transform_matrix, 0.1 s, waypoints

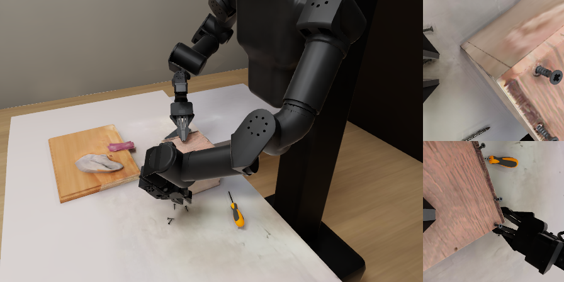R 237 -145 165, 23 60 -76, 93 -36 0, 0. L 313 27 44, -51 -20 -83, -74 60 31, 23. Camera 597 752 749, -39 -75 -53, -89 47 0
right matrix: 0.277 0.933 0.231 0.237 0.712 -0.361 0.603 -0.145 0.645 -0.002 -0.764 0.165; gripper: 0.000
left matrix: -0.440 -0.738 -0.512 0.313 -0.774 0.601 -0.201 0.027 0.456 0.308 -0.835 0.044; gripper: 0.023

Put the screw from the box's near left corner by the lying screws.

right matrix: 0.280 0.931 0.233 0.237 0.711 -0.365 0.601 -0.144 0.644 -0.003 -0.765 0.166
left matrix: -0.341 -0.832 -0.439 0.327 -0.788 0.507 -0.350 0.032 0.513 0.226 -0.828 0.124; gripper: 0.024
